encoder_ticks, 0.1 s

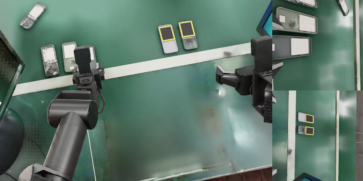R joints -7 -58 16 -125 -91 41 -51, 477 -276 260, 75 2 -66, 3 -100 0, 106. L joints -40 6 -41 -42 43 22 21, 646 133 38, 73 -2 -68, -4 -100 -1, 59. Camera 134 69 1131, 34 -7 -94, -19 -98 0
1967,1386,2227,626,1017,2516,1469,106,1598,2119,1586,1574,2534,2304,2284,59

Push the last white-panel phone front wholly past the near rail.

1967,1386,2227,626,1017,2516,1469,107,1665,2156,1587,1468,2543,2303,2316,56
